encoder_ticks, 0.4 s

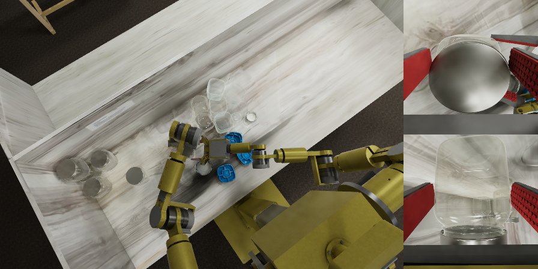R joints -85 105 -147 79 -11 -36 9, 505 126 64, 51 69 -51, -80 60 1, 79. L joints -146 -101 149 -54 -43 94 -23, 545 141 114, 0 -4 -100, -51 -86 4, 80. Camera 333 186 1257, 18 -12 -98, -57 -82 0
1082,3247,371,2951,1925,1642,2149,79,385,898,3743,1429,1559,3118,1789,80

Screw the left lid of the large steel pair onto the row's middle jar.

1082,3247,371,2951,1925,1641,2148,67,387,880,3731,1442,1570,3127,1980,67
